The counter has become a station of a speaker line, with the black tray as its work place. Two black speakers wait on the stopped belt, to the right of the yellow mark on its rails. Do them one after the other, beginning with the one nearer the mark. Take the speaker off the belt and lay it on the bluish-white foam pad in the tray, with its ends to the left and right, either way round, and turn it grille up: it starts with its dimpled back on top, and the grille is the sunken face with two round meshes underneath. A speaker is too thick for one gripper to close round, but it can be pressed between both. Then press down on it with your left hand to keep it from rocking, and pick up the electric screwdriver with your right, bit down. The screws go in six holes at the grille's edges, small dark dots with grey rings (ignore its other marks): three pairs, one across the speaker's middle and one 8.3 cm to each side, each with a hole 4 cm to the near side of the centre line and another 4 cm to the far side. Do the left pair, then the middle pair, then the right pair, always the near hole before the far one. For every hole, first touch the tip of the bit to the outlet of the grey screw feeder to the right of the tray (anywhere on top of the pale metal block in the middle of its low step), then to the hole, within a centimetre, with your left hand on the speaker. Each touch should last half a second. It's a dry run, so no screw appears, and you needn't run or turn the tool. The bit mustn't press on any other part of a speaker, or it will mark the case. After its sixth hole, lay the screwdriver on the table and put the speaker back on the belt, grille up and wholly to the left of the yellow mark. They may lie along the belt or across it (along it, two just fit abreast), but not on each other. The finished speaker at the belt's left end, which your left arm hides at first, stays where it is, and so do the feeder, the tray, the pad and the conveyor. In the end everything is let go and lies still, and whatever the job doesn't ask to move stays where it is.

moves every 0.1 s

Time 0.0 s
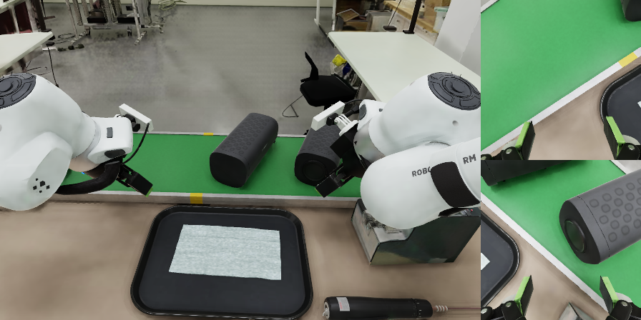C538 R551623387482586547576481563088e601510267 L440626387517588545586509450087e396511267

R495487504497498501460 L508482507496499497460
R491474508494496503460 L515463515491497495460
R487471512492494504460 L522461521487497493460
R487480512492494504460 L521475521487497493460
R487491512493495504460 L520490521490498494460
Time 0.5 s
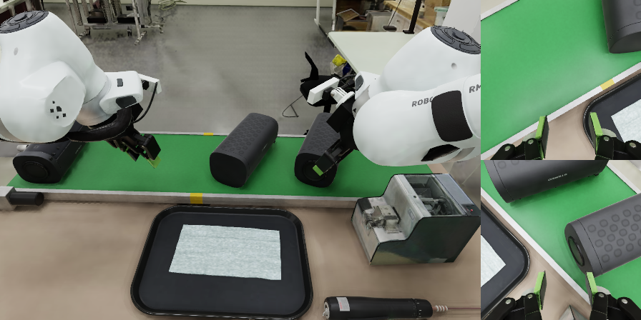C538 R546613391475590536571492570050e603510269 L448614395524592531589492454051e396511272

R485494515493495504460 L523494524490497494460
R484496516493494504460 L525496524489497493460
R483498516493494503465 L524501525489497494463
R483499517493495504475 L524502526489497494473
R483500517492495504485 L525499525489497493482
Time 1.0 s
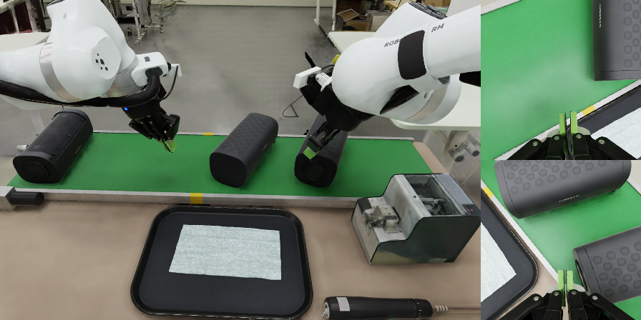C538 R538612398468592524565503576005e599511279 L459613405532593517590476463008e403514287

R483501516493495504495 L525499525489497493491
R483502517493494503500 L524501526489497494500
R482501516493494504500 L524500526489497493500
R484500517493495504500 L524499526489497493500
R484500518493495504500 L524500525489497494500
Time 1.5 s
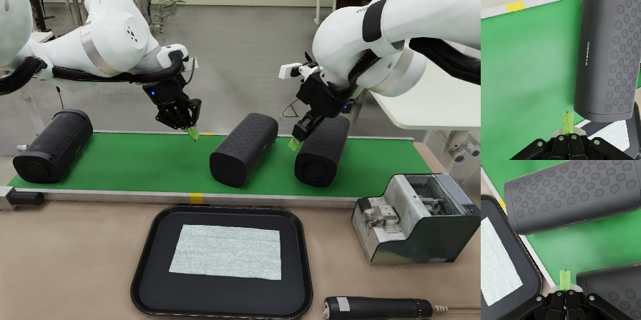C538 R530613406460591509557517580000e590515293 L472614418543590501588459475000e412523305

R484501516493495504500 L525500525489497494500
R485500516494495504500 L523499524490498494500
R491500511496497502500 L513499516494499496500
R492499507497497502500 L511498512495499497500
R492499506497498502500 L512497510495498497500
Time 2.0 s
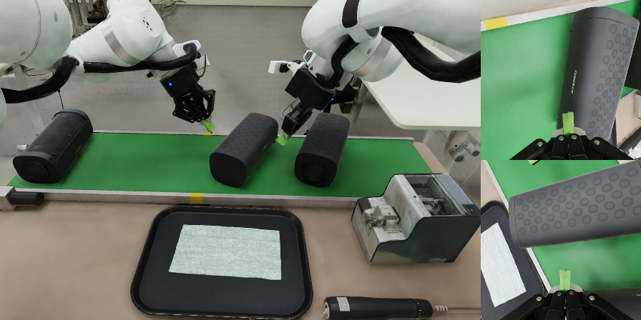C538 R523613412455589497550528582000e585521304 L482614427551586489584448486000e416536320

R492500508497498502500 L512500513495498497500
R494501508497498501500 L509501512496499497500
R494499506497498501500 L508498507497499498500
R496499505 L506498506497499498500
R496500504499499502500 L506499506
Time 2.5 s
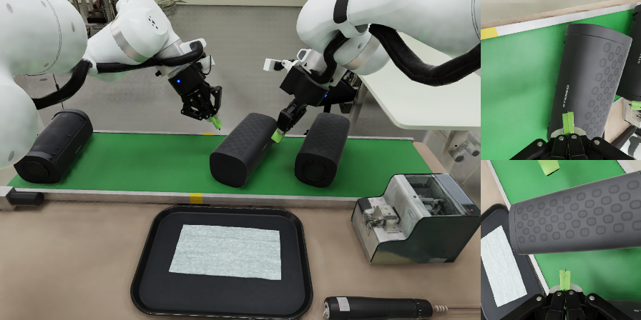C538 R521614415454588492547532582000e583525309 L486615432554583485583444491000e417544327

R496500503499499502500 L505500506498500498500
R497499504498499501500 L505499506497499498500
R497499504 L504498505497499499500
R497500502 L502499504
R499500501 L502498501
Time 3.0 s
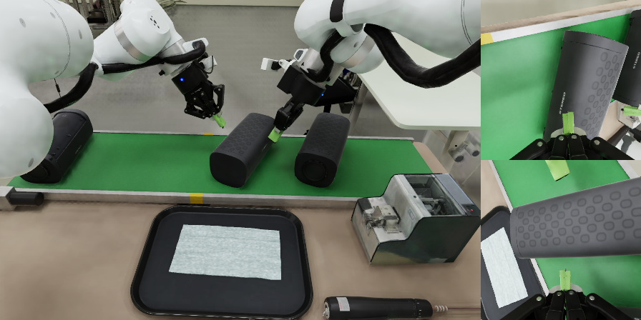C538 R519614416453588489546534582000e582527311 L488615434556581482582442494000e417549331

hold
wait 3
R499514503 L501514501
R498529506 L502529503
R498526505 L503526504
R498524505 L503524505
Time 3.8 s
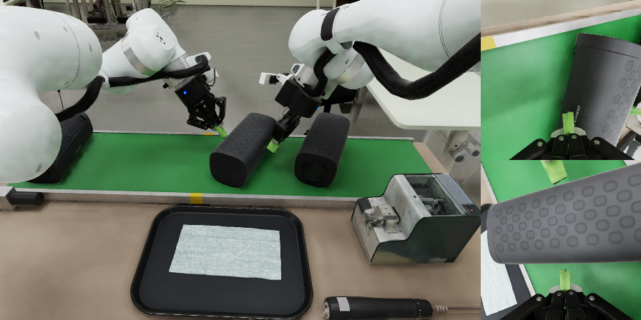C538 R519623418454588489546534582000e580530315 L489624434555581482582443494000e418552332

R498522505 L502524504
R499522504 L502524504
R497512503 L504511502
R495495502 L503494500
R495495502 L502496498
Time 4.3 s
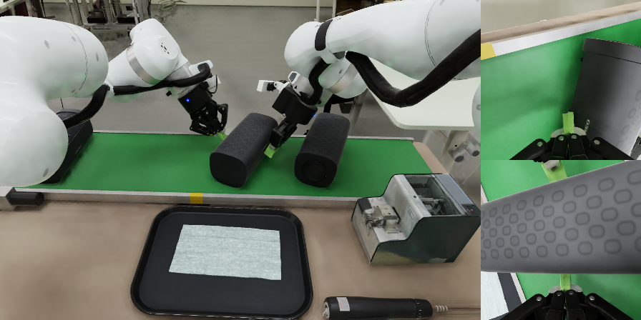C538 R517629420453588490546534582000e579532317 L490630435556581482582443494000e419555334

R496501501 L503503498
R495501502 L503502498
R495499502 L503500499
R494500503 L503500499
R492500504 L503500499
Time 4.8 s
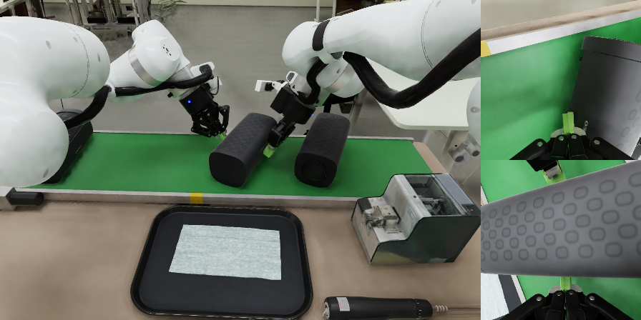C538 R517629420454588489546534582000e579533318 L491630435555581482582443494000e419555333

R491500504 L504500498
R490500505 L506500497
R490497504 L507497496
R489495504 L507494496
R489486497504501500500 L508486490502502497500
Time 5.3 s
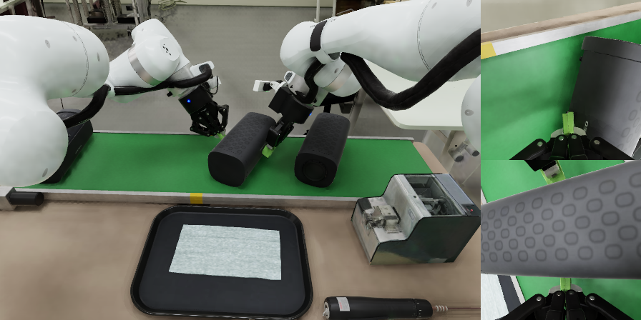C538 R516629421454588488546534582000e578534319 L490630435555582483583444494000e419554333

R490477490506502499500 L510477483505503495500
R490471480509504498500 L510472473508503494500
R490472476511504497500 L511475469509503493500
R490478474513504495500 L511480467510504492500
R490479473513505495500 L511482467510504491500
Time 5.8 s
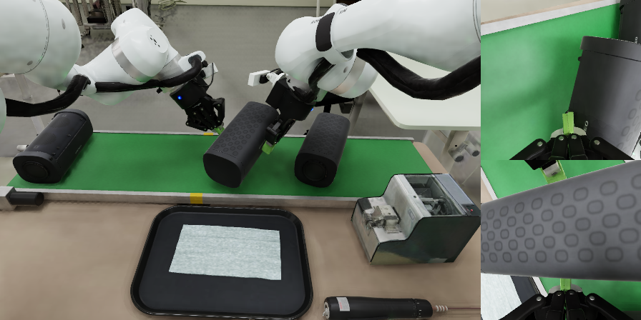C538 R515618409462592505552517584000e583521301 L490618425561579494576439478000e416535319

R490481472514505495500 L510483465511504491500
R490481471515505494500 L511484463511505491500
R490483472515505493500 L510485463512505490500
R490482473515505493500 L510485463512505490500
R491483475515505493500 L510486464512505489500
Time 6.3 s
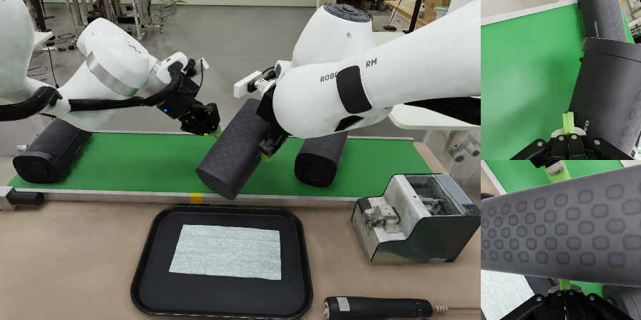C538 R513612394475593526558493581000e591513284 L490611413570571505567437460000e410522303

R491483475516505493500 L510487464511505490500
R491483476516504493500 L509488465511506489500
R491483476516504493500 L509488464512506489500
R491484475517505492500 L509489463513506487500
R491486475517505491500 L509492463514506487500
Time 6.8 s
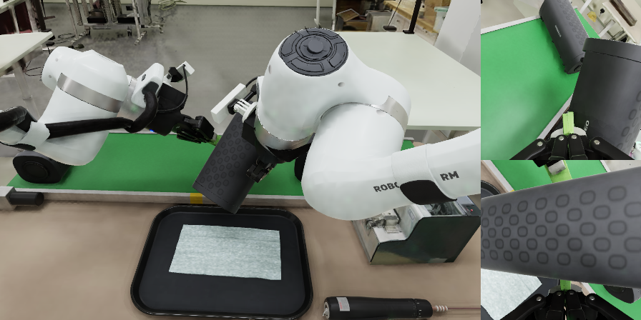C538 R512607377496585553560460569000e597510271 L490605397583553515550440438000e405515289

R490489475517504490500 L508495463513506487500
R490490477516504490500 L508496465513507487500
R490493478516504490500 L508499466513507486500
R490495479516504490500 L508501467513507485500
R489498481516503489500 L507503469513506486500
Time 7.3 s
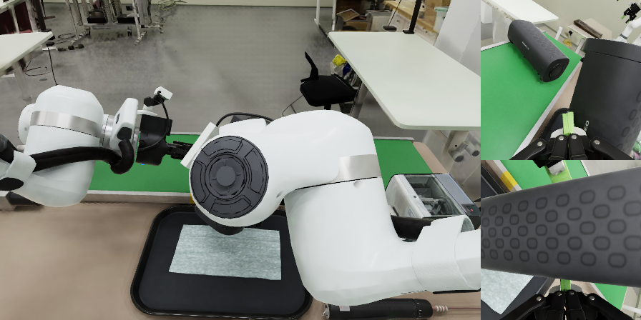C538 R511607362519567572553431549000e594510267 L491605384594529517530449420000e403513283

R489498483515503488500 L507503470513506486500
R489498485514503488500 L507503472513507486500
R489499485514503488500 L507504472513507485500
R488503487514503488500 L507509474512507485500
R488507488514503488500 L506512475512506485500
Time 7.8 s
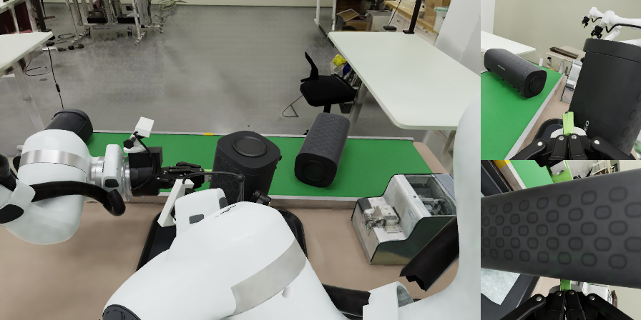C538 R510611351539541582537411527000e580514274 L491608374599502512512464407000e403515290

R488508491513503488500 L506513478511506486500
R488508493512502489500 L506512480510506487500
R489502498508501493500 L507507485507505491500
R490498503505499497500 L507502488504504495500
R492496507 L506501491502503498500
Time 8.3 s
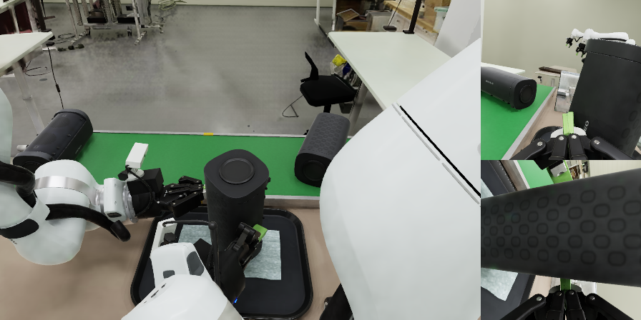C538 R509616346548524584525404513000e566521283 L491613370599486507503475403000e406521304

R493499507 L506504489
R492502507 L506507489
R492501507 L506505490
R493499507 L505503491
R494501506 L505505492
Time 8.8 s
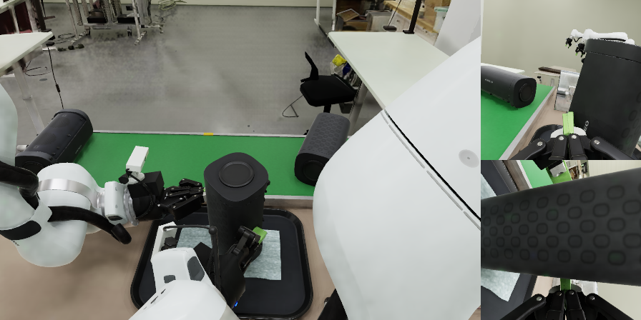C538 R509618346548523585524404513000e565521283 L491615370599485507503475403000e407522306

R496502502 L502506495
R499503499 L500506497
R503503495 L497506500
R506501493 L495504504
R506499494 L495501505
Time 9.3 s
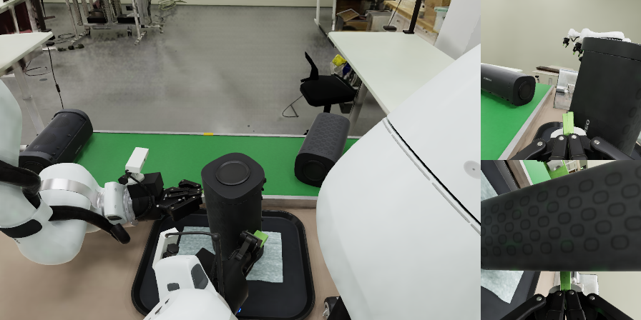C538 R509619345546523586524404512000e565521283 L490616370599485504500475403000e407524308

R503500495493499502500 L497501504497500507500
R503504497487498504500 L498503503493500513500
R504501498483496507500 L499500503491500518500
R505501497484495507500 L499500501491501517500
R503502497484495507500 L499503501491502517500
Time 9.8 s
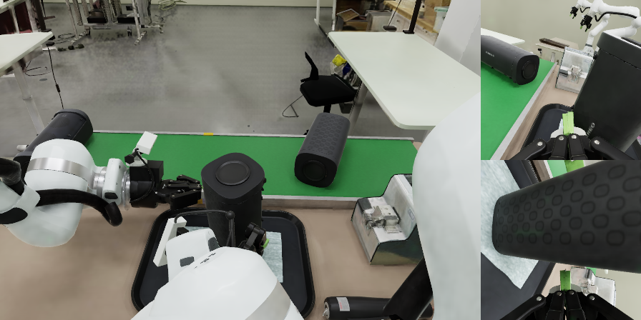C538 R509620343539544581531411534000e577515276 L489617372600507504506465407000e405518297

R503502499484495506500 L499502502490502517500
R502501499484494507500 L499501502490502518500
R503500498485493508500 L500501501490502517500
R504500498485492508500 L499502501490502516500
R504501499485492508500 L499503501490503517500
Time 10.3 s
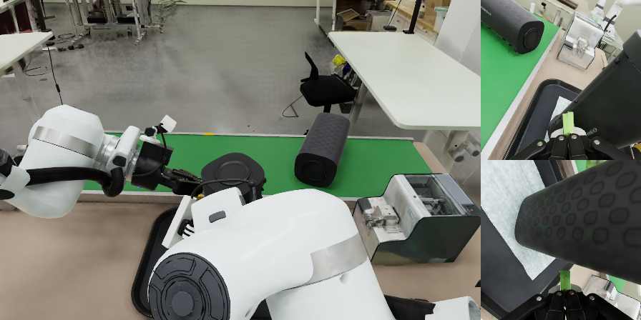C538 R509620342520571567537431562000e593511264 L489618372592539494516450415000e404515289

R503501499485492509500 L499501501490503517500
R502501498486492509500 L499500501490503516500
R502501498487491509500 L498502500489503516500
R502501498487491510500 L498503500489503516500
R502501498487490511500 L499502501489504516500
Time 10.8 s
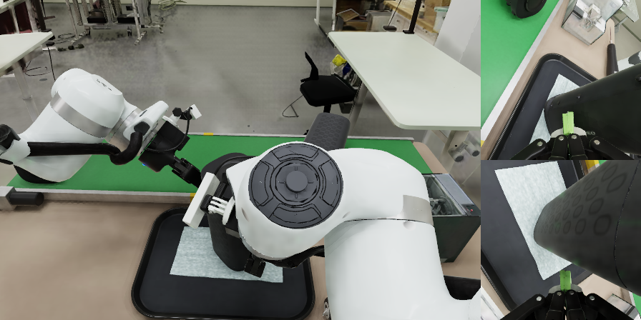C538 R510620342497587549535455582000e604510259 L489619372576562479527441424000e405515290

R502500498488490511500 L499502500488504515500
R501501497488490511500 L499502501488504515500
R500501497489490511500 L499502501488504515500
R500501498489490512500 L499501500487503515500
R501501497490490513500 L498500500487503515500
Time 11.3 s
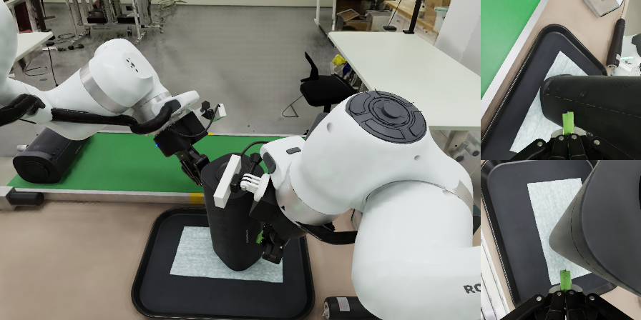C538 R510619342475592531528476593000e613511262 L488620371558572461539434435000e409518297

R500501497490490514500 L498501500487504515500
R500500498491490514500 L499500501487504514500
R499501498491490515500 L500500501487503514500
R499501498492490515500 L499499500487503514500
R499501497495493509500 L500499500493502508500
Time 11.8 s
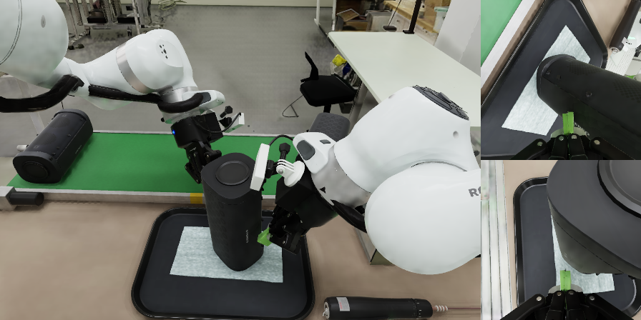C538 R510619342449585511515496599000e626514275 L487620369535573441553433449000e415527309

R499500498498498503500 L500499502
R498500498 L498500501
hold
hold
hold
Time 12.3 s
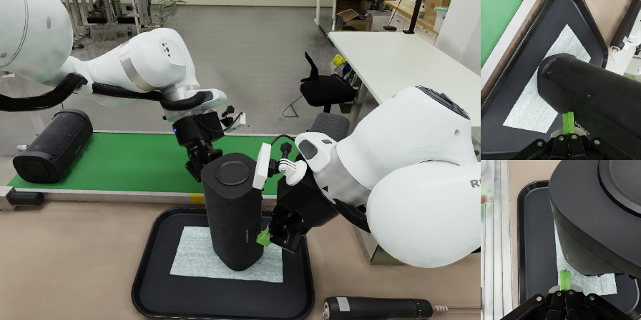C538 R509619342446584509513498599000e628515276 L487620370533573440554433449000e416528311

hold
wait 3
R498500501498497507500 L500500499494501505500
R496501502496493513500 L500500497488502511500
R495501502494491517500 L500500499486504514500
R495500502494492516500 L500498501487504513500
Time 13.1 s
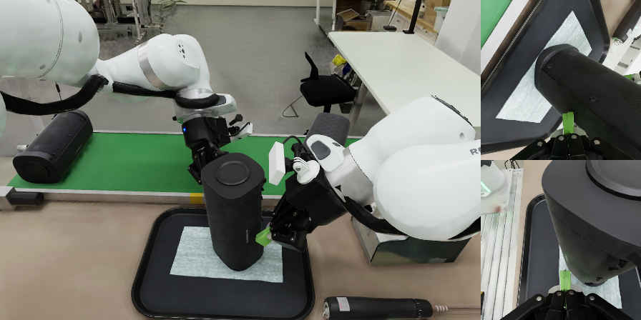C538 R509620343433574500505504600000e637520287 L487621368522566428562434458000e420536318

R495499503496495509500 L499496499493502508500
R495500503498498503500 L501497499498501503500
R495499503 L502498497
R495500502 L502498496
R497500503 L501500497
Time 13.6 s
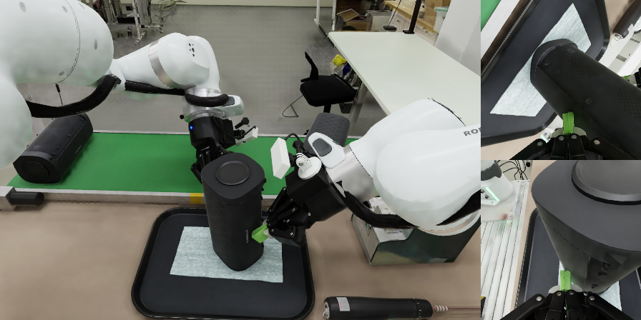C538 R507619344429570496502507600000e640524293 L488620368517564425565435460000e422540321

R497501503 L501500496
R496501504 L502499496
R496500505 L503499495
R496500506 L505499493
R496500507 L506499492
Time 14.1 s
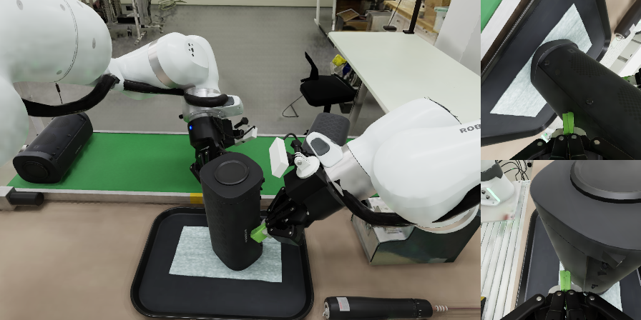C538 R506620344429570495501508600000e640525294 L488620368517565426565436459000e422539321

R495497507 L507497492
R495495508 L507494491
R495484507504503497500 L508484491501502496500
R494474507507505494500 L509474492503503492500
R493473507510507489500 L509472491506505488500
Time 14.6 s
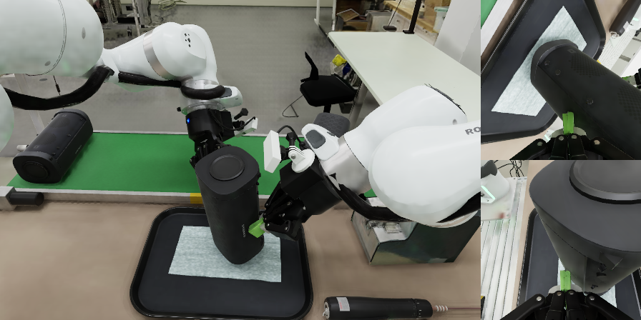C538 R505615344434575501504503600000e635520287 L488615368519568429559434453000e421536318

R493479506511509486500 L510480491507507486500
R494487507512510485500 L510491491507508485500
R494489507512510485500 L509494490507508484500
R494491508511509486500 L509496491506508484500
R493491508511509485500 L508497490506508484500
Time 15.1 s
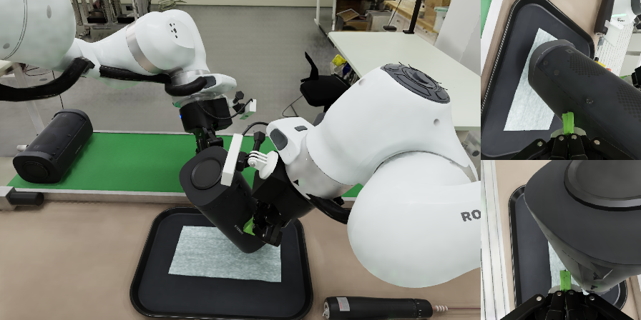C538 R503613343459589522516483597000e618512268 L489612369529573438532432434000e416528311

R492493508511510485500 L508499491505509484500
R493494509510510485500 L508500491505508483500
R492496509509509485500 L507500491505508483500
R492497509509509484500 L507501491504509483500
R491498508508509484500 L507502490504510483500
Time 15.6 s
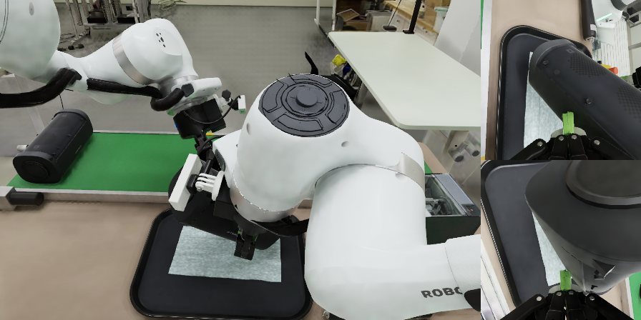C538 R501615341492592539523464590000e603510265 L491614370541570442500436423000e414526309

R492499509508509484500 L507504490503510483500
R493500510507509484500 L507505491502509483500
R492502510507509484500 L506506490501510483500
R492503510506509483500 L506507490501510483500
R492503511505509483500 L505507491501510483500
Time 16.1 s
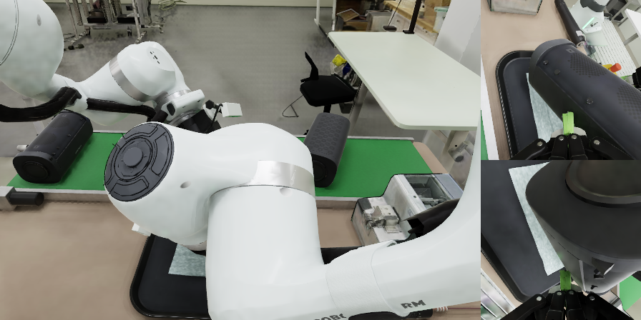C538 R498619340526586544523450583000e584513274 L493619370552561440469448421000e413528312

R492504511505509483500 L505508490500511483500
R492504511504509483500 L505508490499511482500
R492508511504509483500 L505512490498511482500
R492511512503509482500 L504515490498511482500
R492513512503508484500 L504516490498511484500
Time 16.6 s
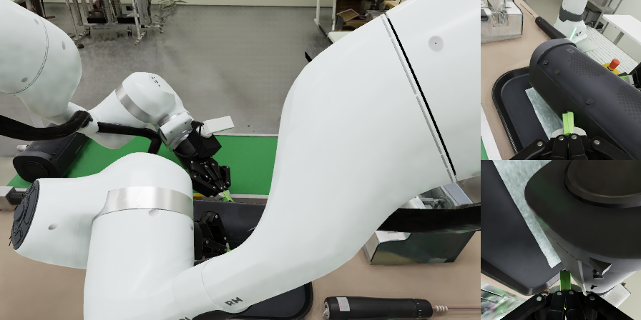C538 R496628340559571539520441578000e561525287 L495628370558545432443464427000e412536322

R493512512502507485500 L503514490497511486500
R495503513502504491500 L502506490497508491500
R497497513502502494500 L501499490497505495500
R499496513 L500497490498503498500
R501499512 L499500490498503499500
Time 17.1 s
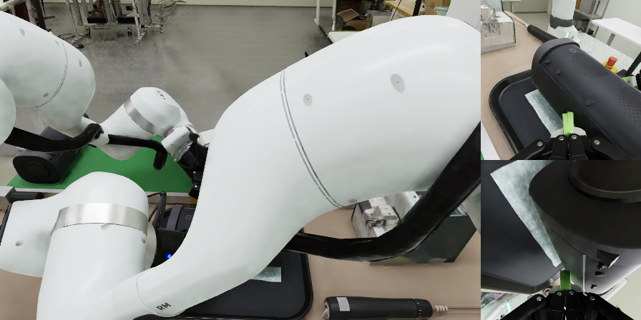C538 R494632340570563534518439577000e550535292 L496632369558538428434470431000e413543328

R500503512 L498503490498503499500
R500502512 L498501490498503499500
R501500512503499500500 L498500491498503500500
R501500511503499500500 L498500492498503500500
R500500507 L499501495498502500500
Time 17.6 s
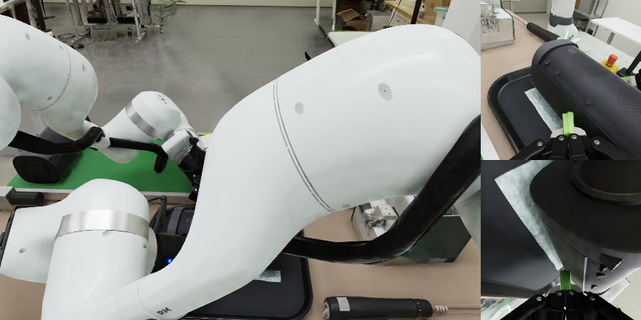C538 R494634340569563535518439577000e549536292 L496635369558538428433471432000e413544329

R500500504 L499501498
R500501502 L499501500
R500501499 L500501503
R500500496 L500500506
R499498493 L500498508
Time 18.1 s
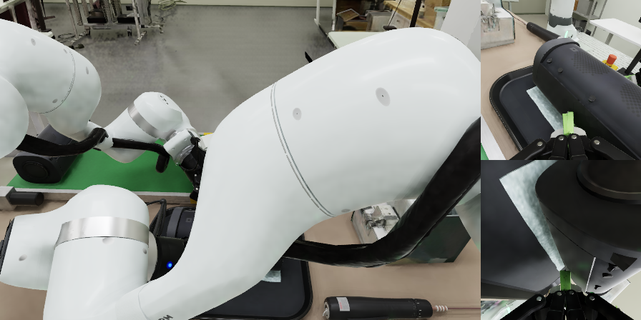C538 R494635339569563536517438576000e549536292 L497635371557537427433470433000e413546330

R499498495 L499498504
R501498498
R501498501
R501498501
R500498500
R500498500
hold
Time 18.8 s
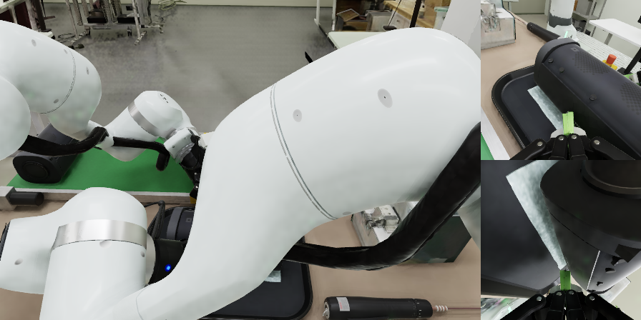C538 R494635338569562536517437576000e549535291 L496635372557537426432470433000e413547331

hold
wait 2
R505488491502502502500 L499493501
R509476483504504504500 L499486502
R508479486503502503500 L499488502
R508488491501500509500 L499489501
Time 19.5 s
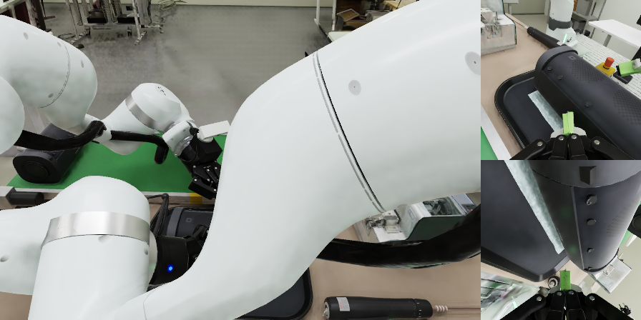C538 R496627333567565536523435573000e556528286 L496631372556537426432470433000e412545330

R509497494501500516500 L499488501
R516490492500500521500 L498482502
R521486489500500520500 L498480502
R521495493499502519500 L499484501500499500500
R521498496498503519500 L499486502501498500500
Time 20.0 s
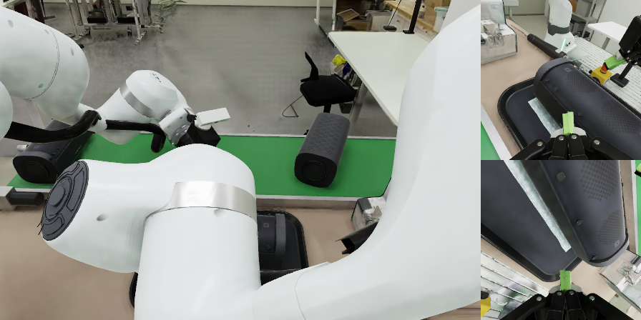C538 R503622330542584535546447572000e579514276 L495622373557537427433470433000e411542327

R523497497497504519500 L499488501503496500500
R524497496496505519500 L499489500503494501500
R526499496495507517500 L500490499503493501500
R526499497495508516500 L499490500503494501500
R526497497494511514500 L497491499504494501500
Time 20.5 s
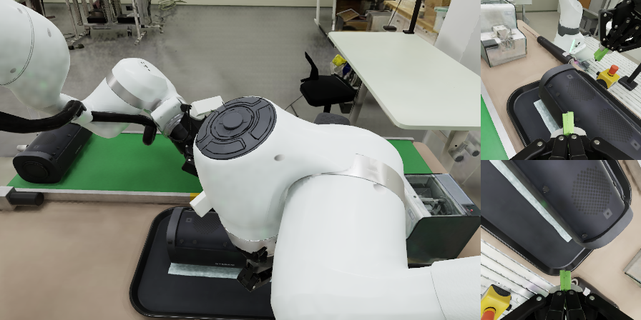C538 R516620328518596524569471566000e603510262 L494616374562542434440472425000e409534321

R527497497494513513500 L496491498504494501500
R527497497495515509500 L494493496504494501500
R526497497496516507500 L493494496503494501500
R524497497497518504500 L492496495503494501500
R523496498497518502500 L492497494504494500500
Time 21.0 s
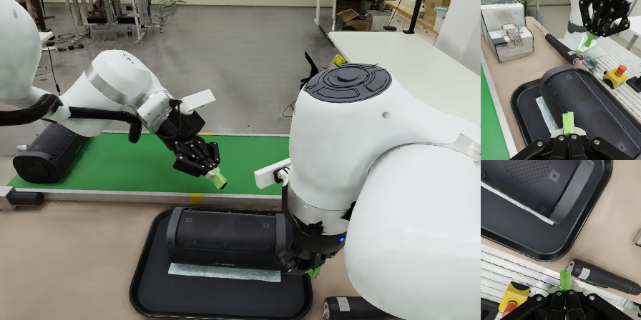C538 R530618327509599512589487543000e616512252 L491613372567548443448476418000e407526311

R522497498499518499540 L492499493504494500530
R520497498500519499540 L492501493504493501530
R520497498501519498540 L492501493504494501526
R519497498501519497540 L492500493504494501517
R518497499502518496538 L491500493503494500508
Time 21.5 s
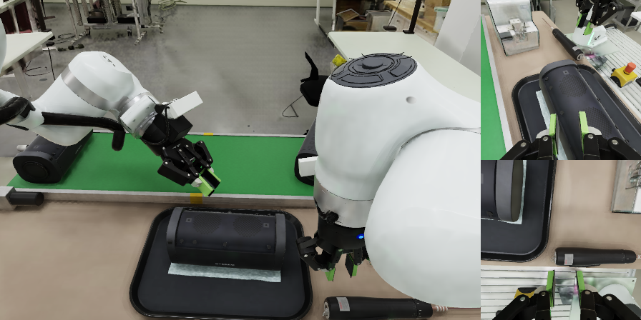C538 R540617326515599507598484508035e618514247 L486613369572553454458480412030e405519300

R516497499502518496529 L491501494504494500500
R516497499503518495520 L491501493504494501500
R516498499504518495510 L492501493504494501500
R515500500505518495500 L492500493503494501500
R516501501505518494500 L491501493503494501500
